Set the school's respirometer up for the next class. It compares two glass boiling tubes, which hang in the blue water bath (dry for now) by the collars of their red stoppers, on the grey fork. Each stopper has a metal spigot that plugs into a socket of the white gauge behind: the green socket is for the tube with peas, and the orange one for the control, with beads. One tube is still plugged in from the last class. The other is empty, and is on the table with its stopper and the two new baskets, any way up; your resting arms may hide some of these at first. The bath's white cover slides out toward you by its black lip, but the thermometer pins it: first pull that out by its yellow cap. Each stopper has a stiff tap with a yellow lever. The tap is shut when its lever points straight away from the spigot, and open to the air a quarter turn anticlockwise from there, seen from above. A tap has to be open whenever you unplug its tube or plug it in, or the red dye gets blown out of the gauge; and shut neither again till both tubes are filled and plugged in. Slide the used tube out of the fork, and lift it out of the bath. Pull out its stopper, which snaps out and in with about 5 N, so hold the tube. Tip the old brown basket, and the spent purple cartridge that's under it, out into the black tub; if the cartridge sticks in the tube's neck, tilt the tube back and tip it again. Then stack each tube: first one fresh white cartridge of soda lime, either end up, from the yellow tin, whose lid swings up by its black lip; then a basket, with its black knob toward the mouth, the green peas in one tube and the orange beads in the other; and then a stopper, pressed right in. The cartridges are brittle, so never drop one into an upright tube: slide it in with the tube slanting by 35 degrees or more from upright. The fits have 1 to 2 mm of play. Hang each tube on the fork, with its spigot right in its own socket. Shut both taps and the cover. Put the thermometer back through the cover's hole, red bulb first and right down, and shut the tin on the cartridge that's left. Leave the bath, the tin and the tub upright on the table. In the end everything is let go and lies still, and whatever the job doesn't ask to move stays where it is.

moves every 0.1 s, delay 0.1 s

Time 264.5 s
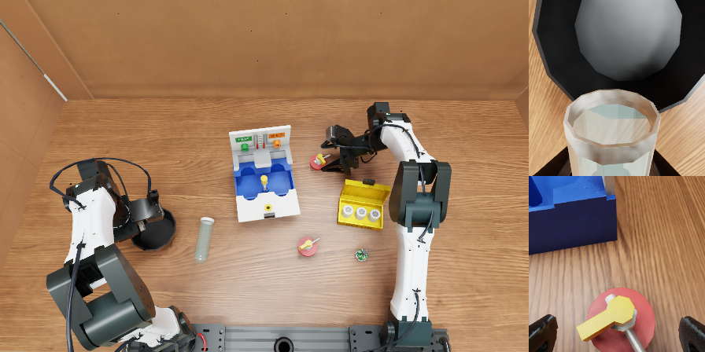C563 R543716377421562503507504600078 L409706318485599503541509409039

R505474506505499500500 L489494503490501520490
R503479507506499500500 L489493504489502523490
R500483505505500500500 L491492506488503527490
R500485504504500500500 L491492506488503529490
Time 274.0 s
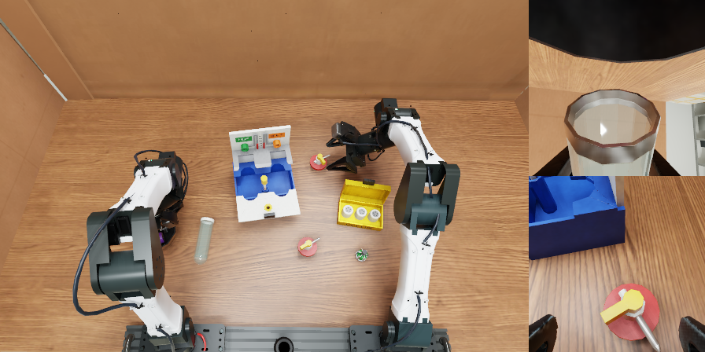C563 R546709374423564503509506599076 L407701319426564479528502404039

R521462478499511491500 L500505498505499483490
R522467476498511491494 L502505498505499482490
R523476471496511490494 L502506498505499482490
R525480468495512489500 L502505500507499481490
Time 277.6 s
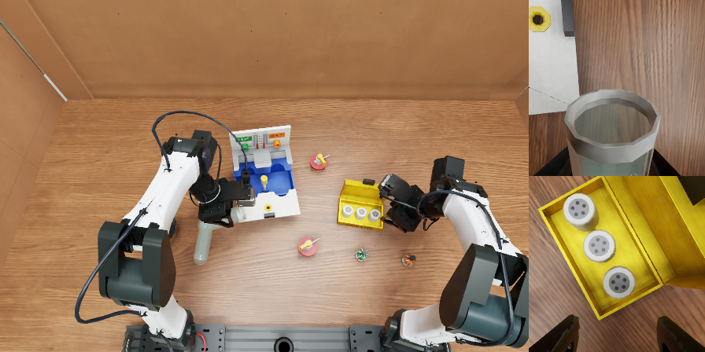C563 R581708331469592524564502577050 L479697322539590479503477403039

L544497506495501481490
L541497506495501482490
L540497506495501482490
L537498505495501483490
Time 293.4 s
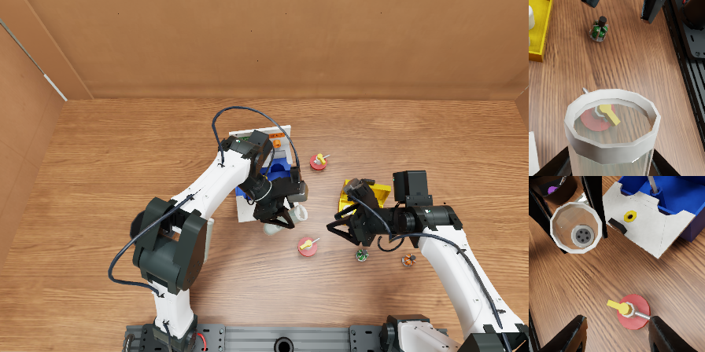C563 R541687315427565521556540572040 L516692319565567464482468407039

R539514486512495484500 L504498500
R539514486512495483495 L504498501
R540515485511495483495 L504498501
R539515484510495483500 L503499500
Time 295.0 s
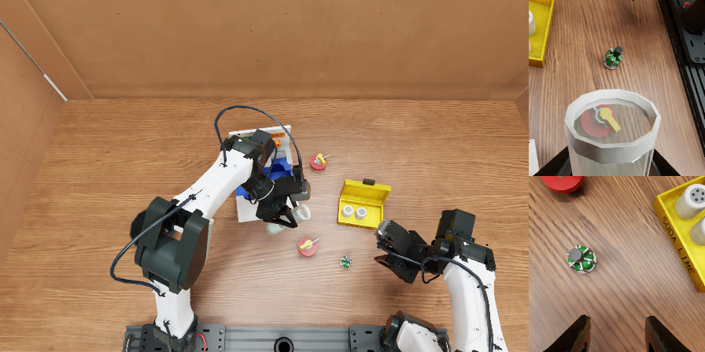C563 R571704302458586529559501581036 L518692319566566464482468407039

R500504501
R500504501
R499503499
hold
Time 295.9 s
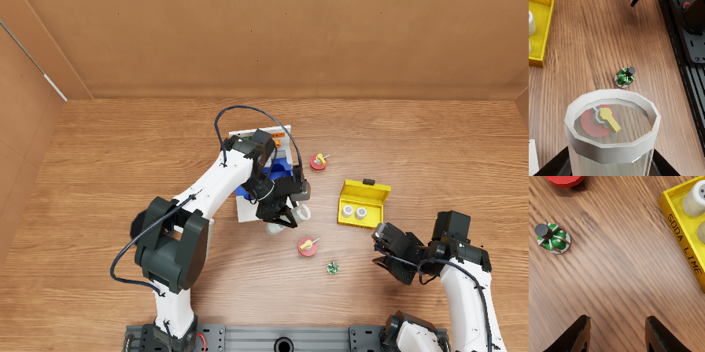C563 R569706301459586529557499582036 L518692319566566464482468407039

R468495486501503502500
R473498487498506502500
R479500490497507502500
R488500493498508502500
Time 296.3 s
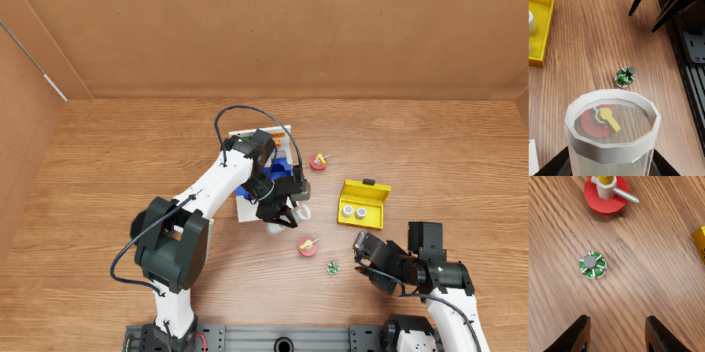C563 R557704296457585530553496585036 L518692319566566464482468407039

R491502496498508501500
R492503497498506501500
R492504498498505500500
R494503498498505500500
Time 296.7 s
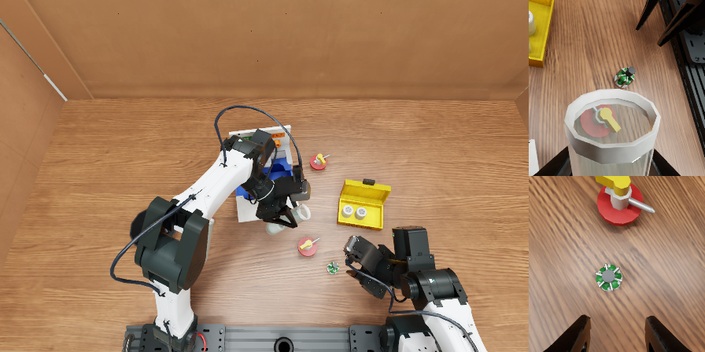C563 R552705295457585530555498583036 L518692319566566464482468407039

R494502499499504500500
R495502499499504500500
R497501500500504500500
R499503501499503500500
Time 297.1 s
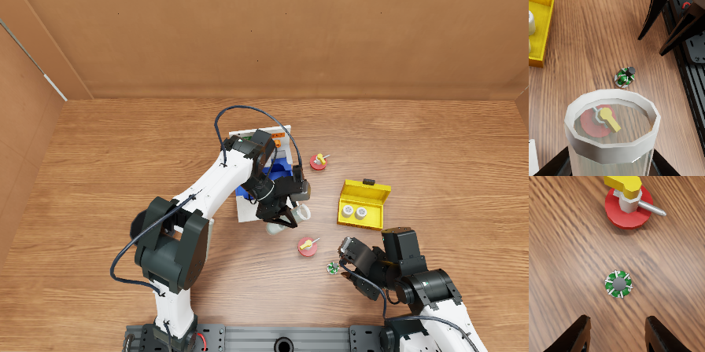C563 R550707294458586529556500583036 L518692319566566464482468407039

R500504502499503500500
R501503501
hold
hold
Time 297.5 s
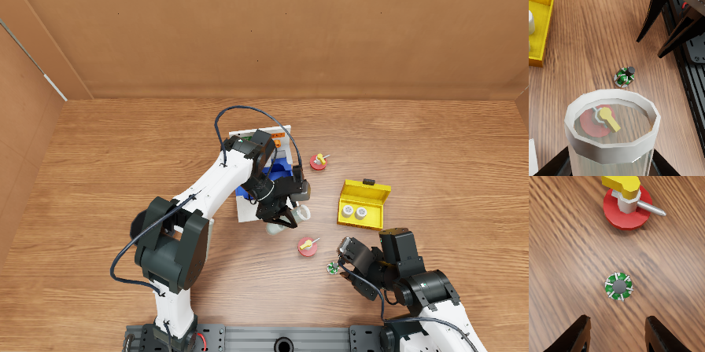C563 R549707294458586530557500582036 L518692319566566464482467407039

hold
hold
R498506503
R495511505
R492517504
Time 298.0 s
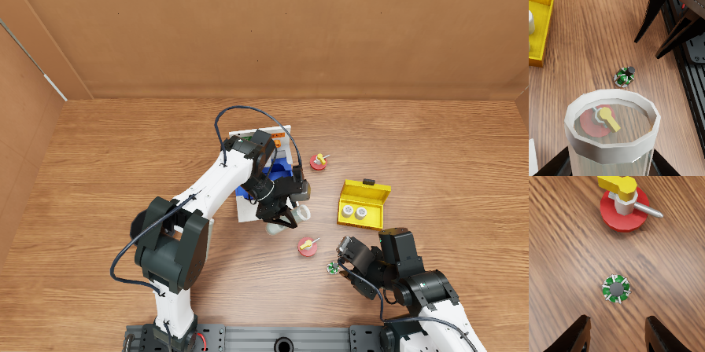C563 R549708295458585531558499582036 L518692319566566464482467407039

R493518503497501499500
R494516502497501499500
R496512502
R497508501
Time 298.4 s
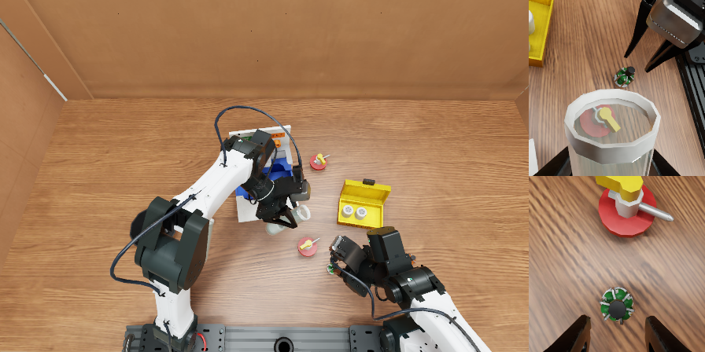C563 R546714297458586529557500582036 L518692319566566464482467407039

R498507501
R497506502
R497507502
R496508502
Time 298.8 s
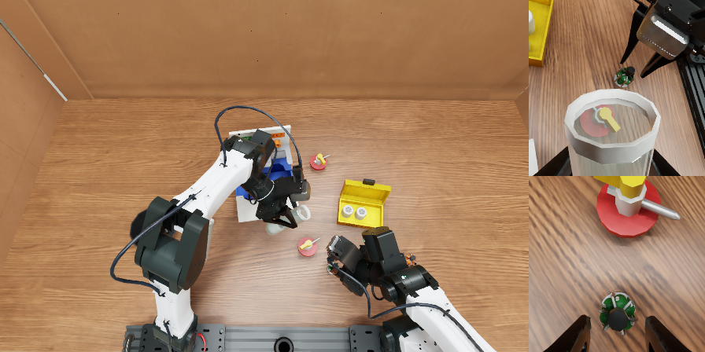C563 R545717297459586529558501582036 L518692319566566464482467407039

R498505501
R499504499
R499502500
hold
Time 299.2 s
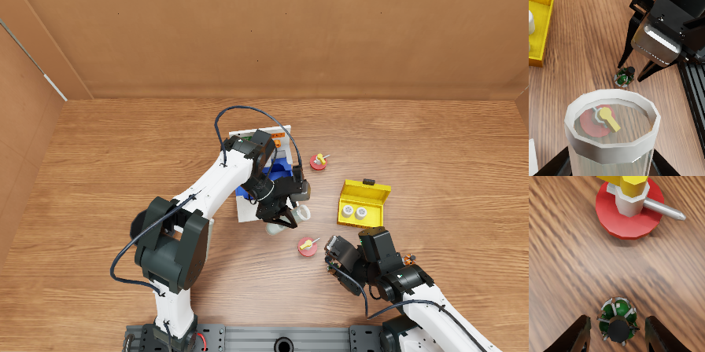C563 R545718298459587529558501581036 L518692319566566464482467407039

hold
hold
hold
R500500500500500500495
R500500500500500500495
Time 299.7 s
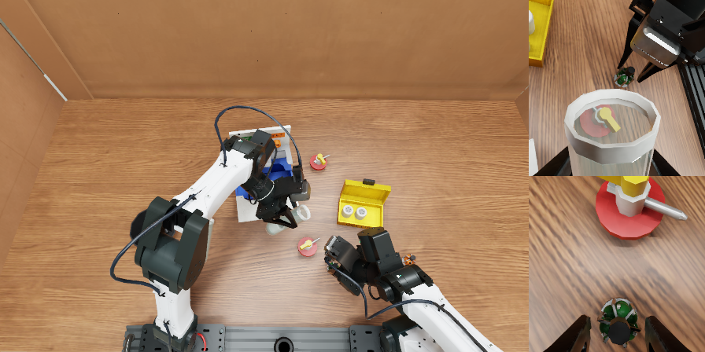C563 R545719298459587528558501581034 L518692319566566464482467407039

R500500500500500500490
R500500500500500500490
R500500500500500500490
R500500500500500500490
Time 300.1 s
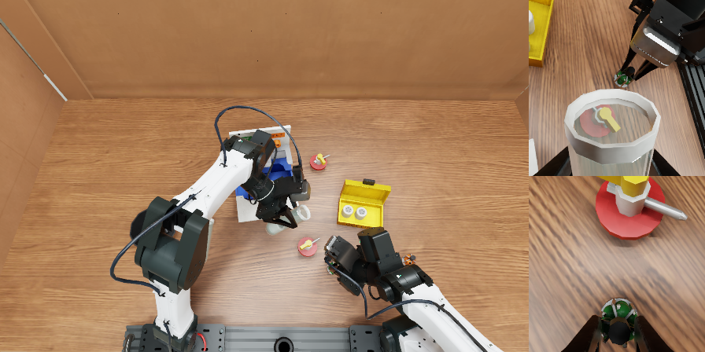C563 R545719298459587528558501581021 L518692319566566464482467407039

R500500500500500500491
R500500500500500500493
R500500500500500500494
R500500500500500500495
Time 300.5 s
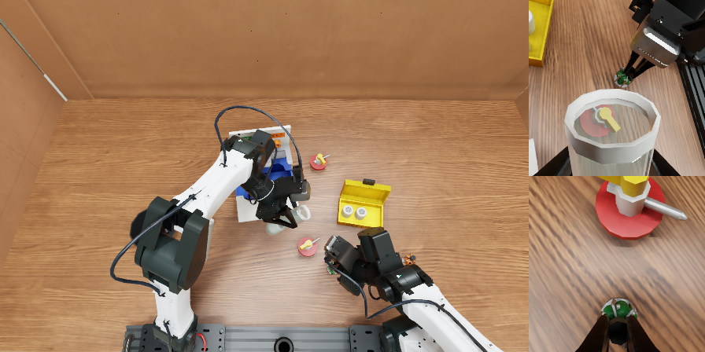C563 R545719298459587528558501581012 L518692319566566464482467407039

hold
R499488504502500501505
R497476507504500502500
R497464510503500504500
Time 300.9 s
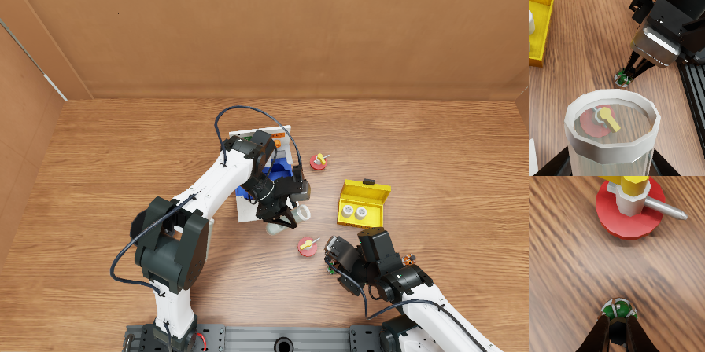C563 R545719297459587528558501581012 L518692319566566464482467407039

R496452516503500507500
R492444523502500514500
R488440527501498520500
R484438530500496525500
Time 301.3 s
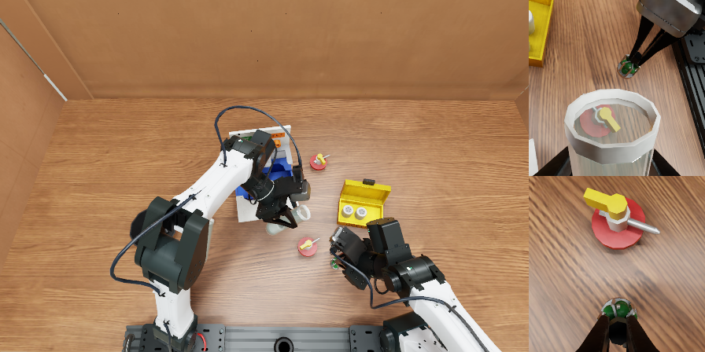C563 R546708300456585528561506579012 L518692319566566464482467407039

R481438530499495529500
R480438529499495530500
R480438526499496531500
R481436526499496531500
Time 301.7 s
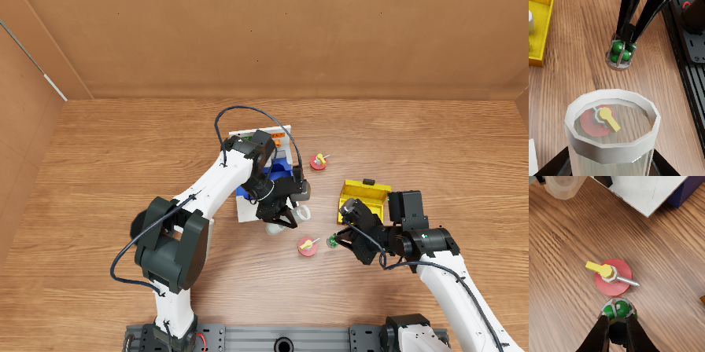C563 R543694311437574526559524577012 L518692319566566464482467407039

R482433527498496532500
R479435525498495531500
R475437522499494531500
R478456513499495524500
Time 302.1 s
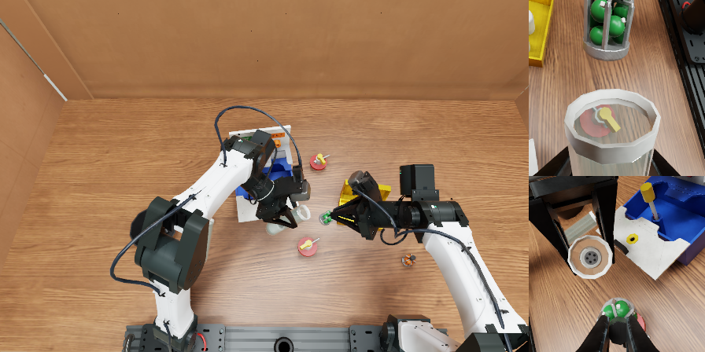C563 R538679320420555523550540577012 L518692319566566464482467407039

R482472506498497518500
R486484500496498512500
R490491496495498508500
R492498494495498506500
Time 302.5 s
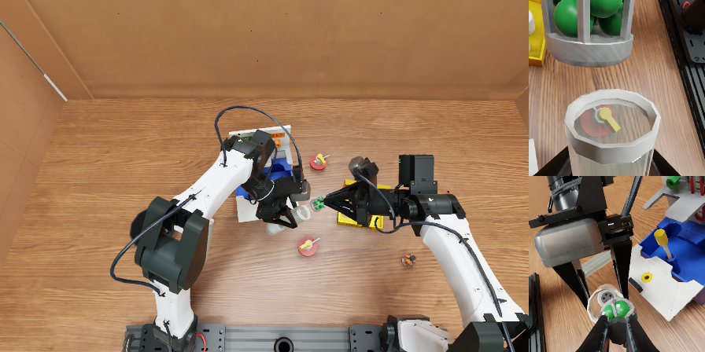C563 R534672324412542523542547578012 L518692319566566464482467407039

R493500496497498505500
R492502496497498504500
R493501496497498504500
R495500496497498503500
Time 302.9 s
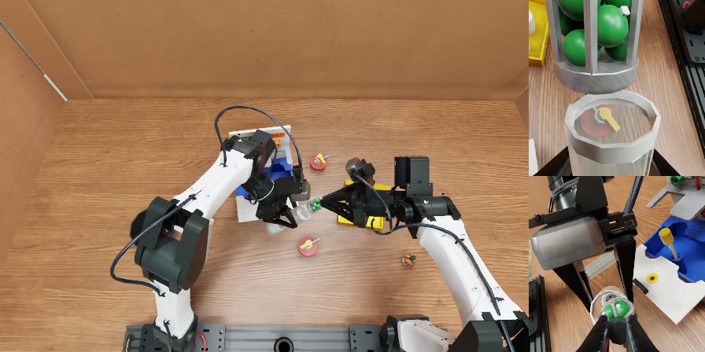C563 R532674324411541522541549577012 L518692319566566464482467407039

R496499496498499503500
R497498497499499503500
R497497497499499503500
R498496497500498503500
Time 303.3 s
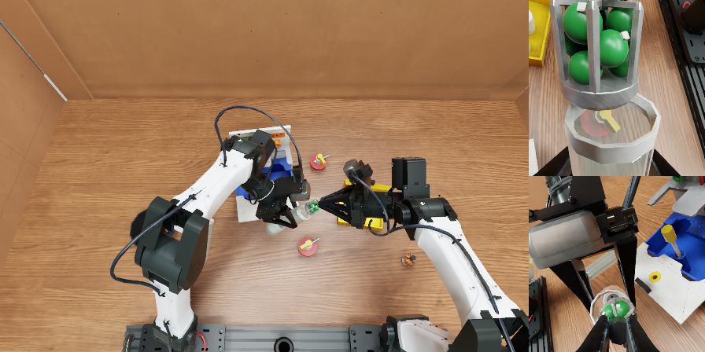C563 R532675324411541521541551576012 L518692319566566464482467407039

R498495497500498502500
R498495497
R499496498
R499496498
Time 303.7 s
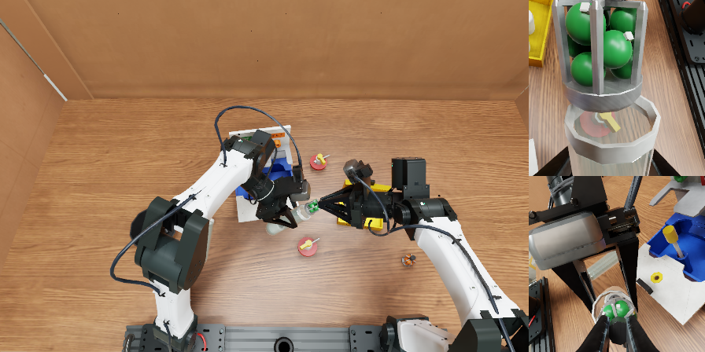C563 R531675323411540520540552575012 L518692319566566464482467407039

R499497499
R500497500
R500498501
R500498501
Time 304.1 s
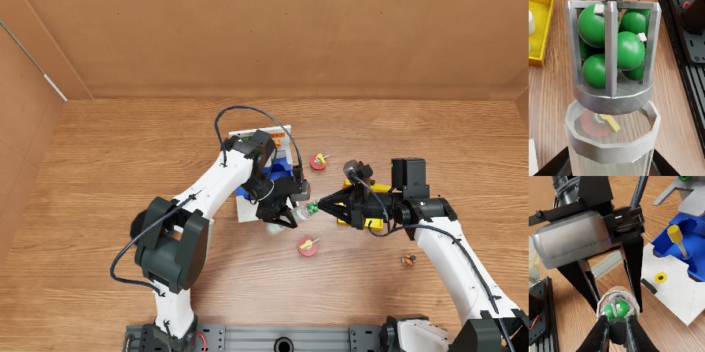C563 R531674323410539519539552576012 L518692319566566464482467407039

R500498501
R500498501
R500498501
R500498501
R500498501
R500498501
R499499501
R497501501
R496503501
R495506500
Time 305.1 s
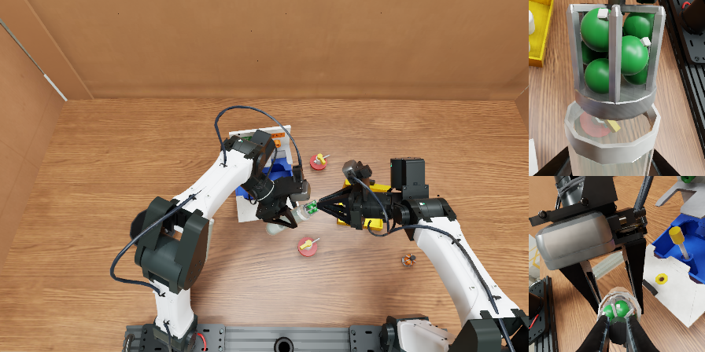C563 R530674323410539519538551577012 L518692319566566464482467407039

R497508499
R498511498496502499500
R500513497496502499500
R501514497496502499500
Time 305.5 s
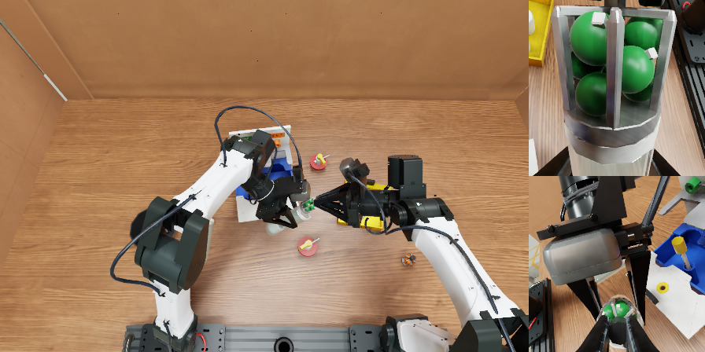C563 R529673324409537519537549579012 L518692319566566464482467407039

R501514497496502499500
R501513497496502499500
R502513496496502498500
R502513496496502498500
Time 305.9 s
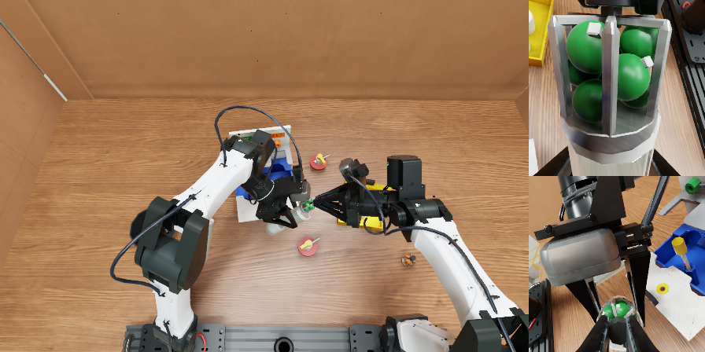C563 R528673324409537519537549579012 L518692319566566464482467407039

R502509497497502498500
R501506499
R501505499
R501504500
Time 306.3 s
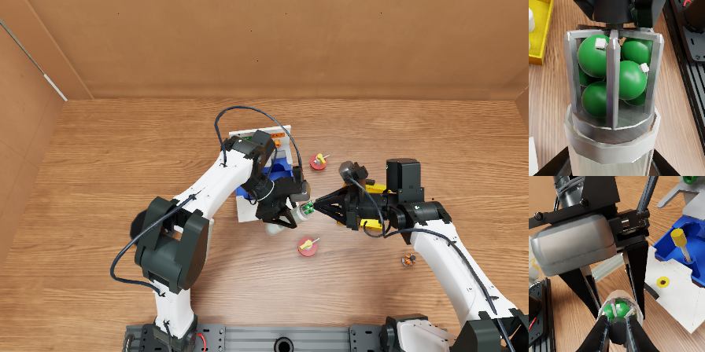C563 R529675323410538520538551577012 L517692319566566464482467407039

R500503500 L501498501
hold
hold
hold
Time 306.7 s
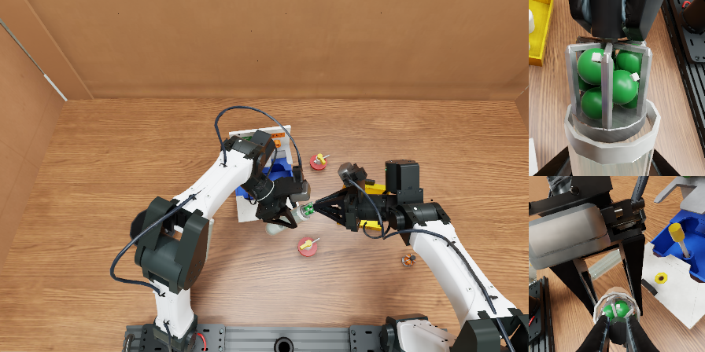C563 R529677323410540520540551576012 L517692319566566464482467407039

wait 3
R497501499500500501490
R494504498
R492509496
R490511495
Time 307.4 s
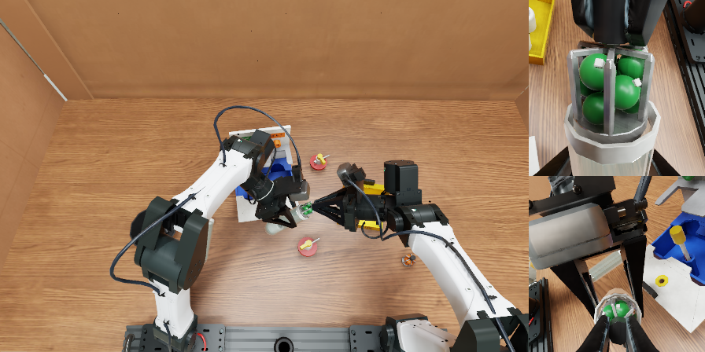C563 R528677323410539520539551577012 L517692319566566464482467407039

R493508496
R497505497
R499503499499501500521
R500501499500501500521
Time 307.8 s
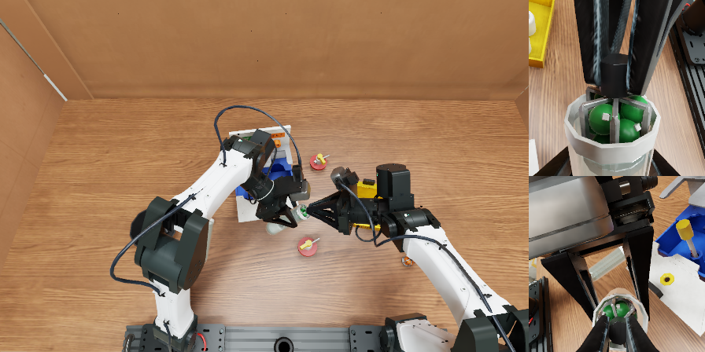C563 R525680322410539519539552576014 L518692319567565464482467407039

R500501499500500500515
hold
hold
hold
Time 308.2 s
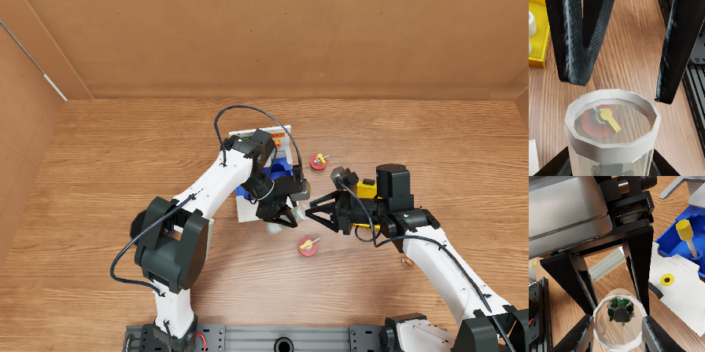C563 R525680322410539519539552576032 L518692319566565464482468407039

R508495504 L495500499500499500490
R515489509501500501500 L491499499500497500490
R522483522506498499500 L487496502503495498490
R526478534512495499500 L484493504505494497490
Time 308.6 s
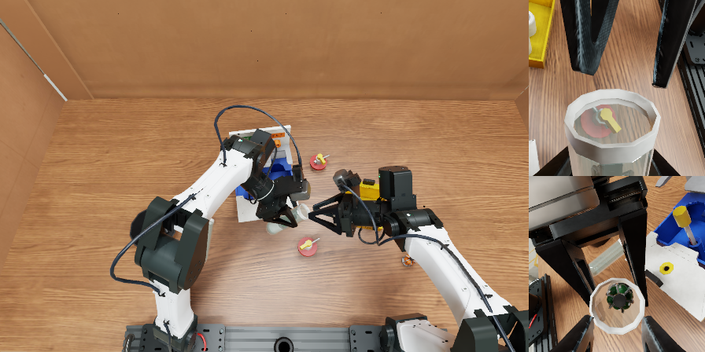C563 R528681321411541519540555573032 L518692320567565464482468407039

R520483531513493499500 L484490503505494496490
R517487534516491497509 L485487503508493494490
R516487538517489495509 L486487502509493493490
R518488546519489494500 L485486502509492492490
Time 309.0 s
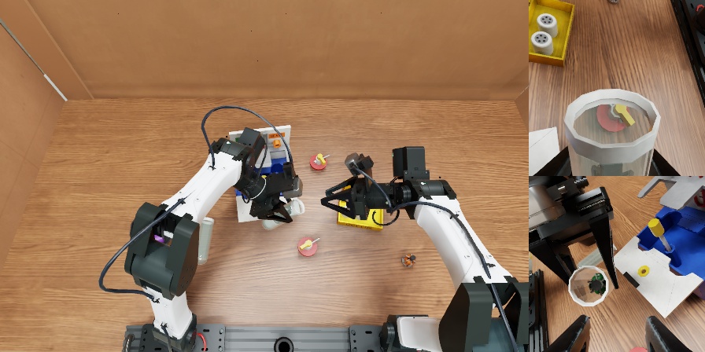C563 R535677330412544516539551576038 L514691323571565474486477404039

R515492539518491495500 L487488500506493494490
R516492538518490495506 L489490499506492493490
R518492540515490493506 L490492499507491492490
R521491548517490492500 L489491499508490492490
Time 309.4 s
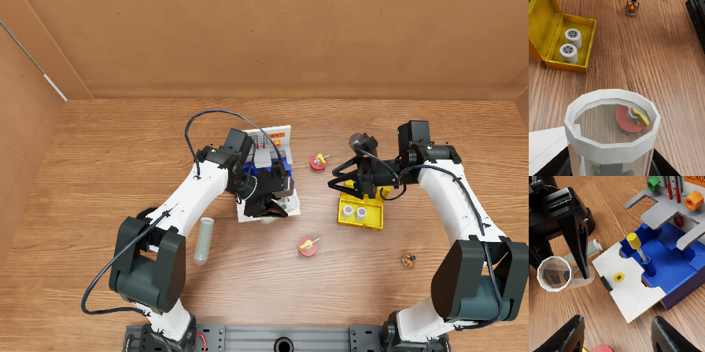C563 R540674341413547512534540585045 L512688326578562486491489401039

R517495538515492494500 L490492497504492494490
R517504536515491494506 L491493497504492493490
R518511538513491493506 L492496498506492492490
R521516545514490492500 L491497498507491491490
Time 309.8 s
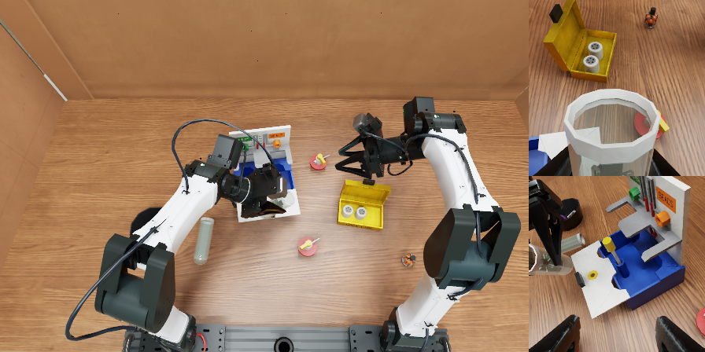C563 R544672352415552510528528592050 L510686328583556499498501400039

R517515532511493494500 L492496495503493493490
R515521528511493495505 L492497495502492494490
R515525527510494495505 L492498498505491493490
R516532531509494495500 L491499498506490493490
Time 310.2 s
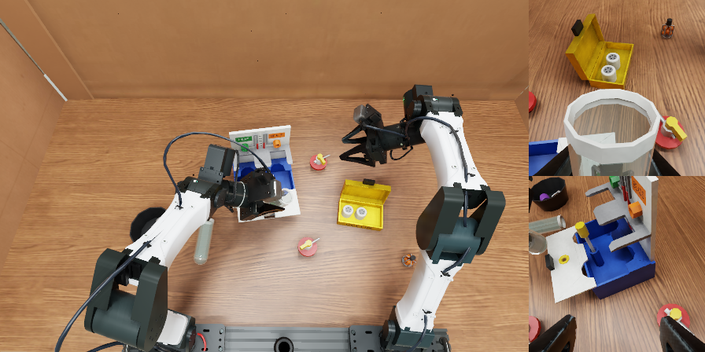C563 R548676361418556509523518596054 L509685329586550508504510401039

R517540528506495495506 L491502497504490493490
R516543525506495496506 L492504497503491493490
R515544524506495496500 L492505498503491493490
R512534520505496497500 L492505497501492495490
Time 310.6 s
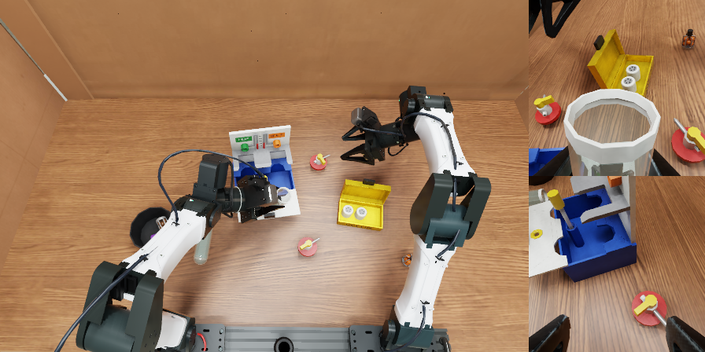C563 R551688369420560507517511598061 L509685331590539521513523404039

R511536519505497497506 L493501498500493495490
R511538519506497497506 L494497501502493495490
R511543519505497497500 L494495502503494495490
R510538515503498498500 L493497500501494497490
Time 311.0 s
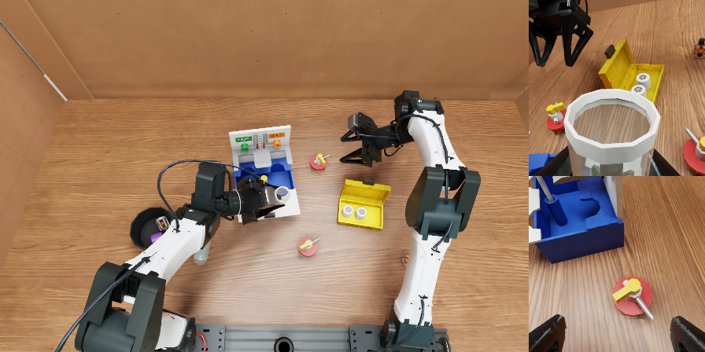C563 R553699374422562507513505599067 L509684332591531527519526405039

R505534510501498499500 L493499499500495498490
R500529507500498499500 L493500498500496499490
R498527505 L493500499500496500490
R497527504 L493500498500496500490
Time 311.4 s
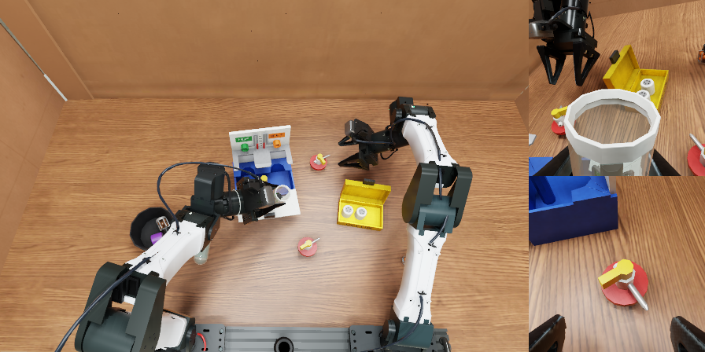C563 R554707376423563507511503599067 L509683333591529528521527406039

R495525501497499500500 L493500499501496500490
R495526497494499500500 L494500500501497500490
R496527497494499500500 L496501502
R497524498495499500500 L498501501
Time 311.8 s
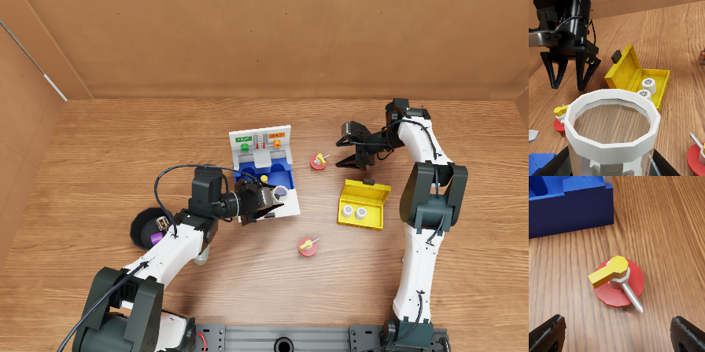C563 R552711377423564506510502599067 L508683332591529530523527406039

R497516500497500500500
R495511502499500500500
R494508502500500501500
R496508500
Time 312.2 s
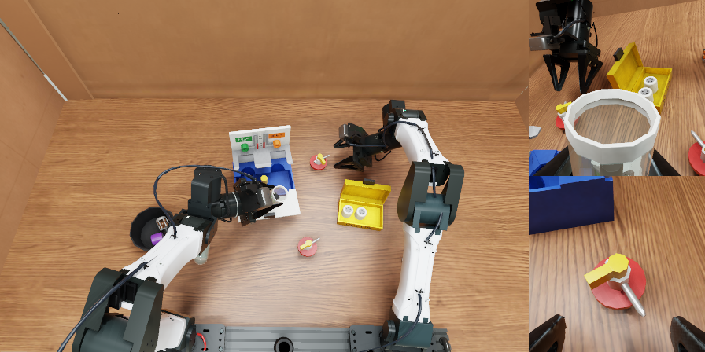C563 R551713378424564506509501600067 L507683332590529531524527407039

R498507498
R499506499
R500506499
R500505499
R499505499
R500505499
R500505499
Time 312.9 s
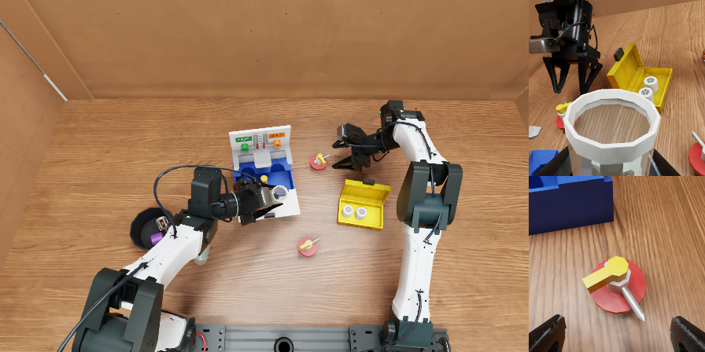C563 R550714378424564506509501600067 L507683332590529531524527407039

R500505499
R499505499
R500505499
R500503499
hold
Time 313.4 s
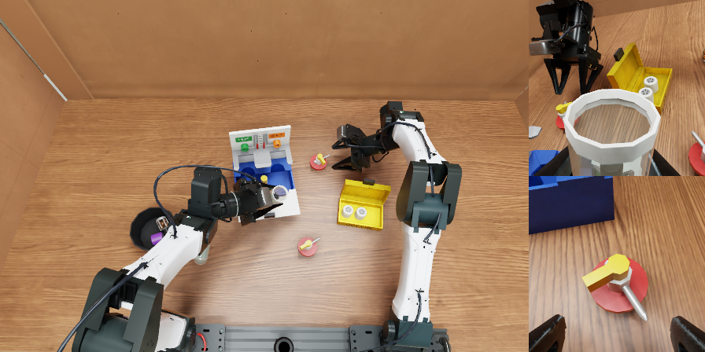C563 R550715377423564505509503600067 L507683332590529531524527407039

hold
hold
hold
R495505500
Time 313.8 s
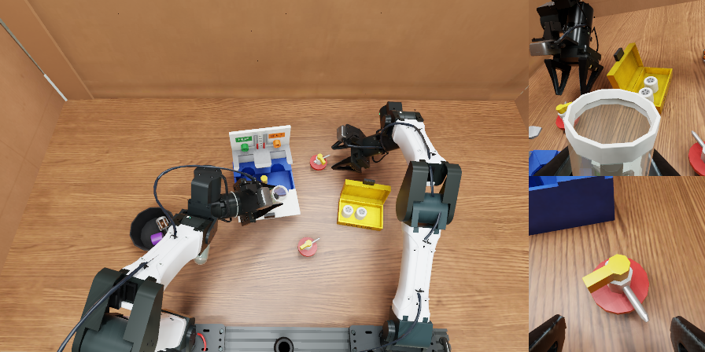C563 R550715377423564505509503600067 L507683332590529531524527407039

R489509501
R483514500
R480515499
R481514498
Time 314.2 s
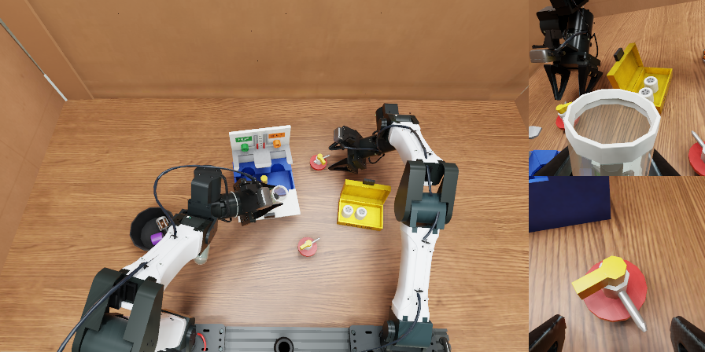C563 R547718378423563507509501600067 L507683332590529531524527407039

R486511499498500499500
R489509499
R490508500
R491507500
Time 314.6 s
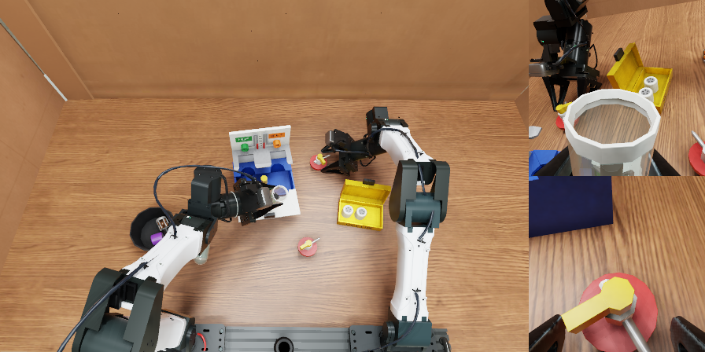C563 R543722378423563506509502600067 L507683332590529531524527407039

R491507500
R491507500
R493506499
R494505499500499499500
